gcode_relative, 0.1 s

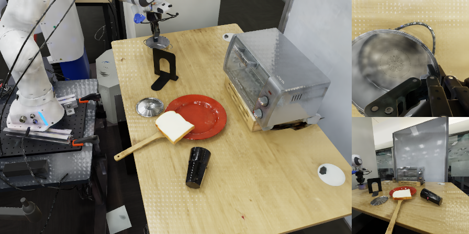R 488 420 67, -1 0 -100, -12 99 0, 7. Camera 420 -932 902, 9 68 -73, 99 -13 -1

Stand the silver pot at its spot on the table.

G91 G1 X-12.8 Y5.6 Z-0.8 A0.0 B0.0 C2.6 S0.0
